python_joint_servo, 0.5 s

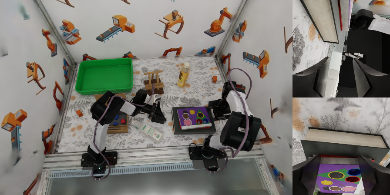R joints -22 77 51 -60 3 64, 200 -368 72, 3 -9 -100, -100 -7 -2, 70. L joints -40 120 53 33 69 -57, 187 -73 67, -35 -92 -18, -5 -17 98, 45. Camera -193 27 950, 52 -1 -85, -5 -100 -2
right.servo_j([-0.391, 1.346, 0.895, -1.055, 0.061, 1.113])
right.gripper.move(0.070)
left.servo_j([-0.704, 2.095, 0.926, 0.578, 1.202, -1.000])
left.gripper.move(0.045)

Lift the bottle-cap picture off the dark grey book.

right.servo_j([-0.340, 1.332, 0.885, -1.071, 0.067, 1.172])
left.servo_j([-0.704, 2.095, 0.926, 0.579, 1.204, -1.000])
left.gripper.move(0.046)
